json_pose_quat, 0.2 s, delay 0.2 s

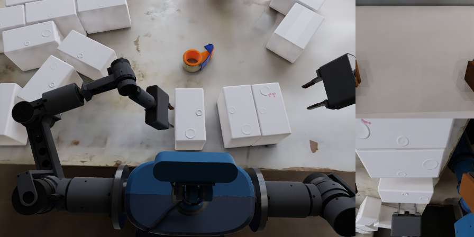R 320 -389 326, -4 48 -88, -100 -8 0, 68. L 307 58 135, 2 -42 -91, 100 3 1, 68. Camera -36 35 1100, 33 0 -94, 2 -100 1
{"right": {"position": [0.320, -0.389, 0.326], "rotation": [0.166, -0.713, 0.656, 0.182], "gripper": 0.068}, "left": {"position": [0.307, 0.058, 0.135], "rotation": [0.158, 0.682, 0.699, -0.148], "gripper": 0.068}}

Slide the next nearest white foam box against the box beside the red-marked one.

{"right": {"position": [0.319, -0.393, 0.329], "rotation": [0.166, -0.713, 0.657, 0.180]}, "left": {"position": [0.307, 0.032, 0.135], "rotation": [0.163, 0.679, 0.699, -0.153]}}
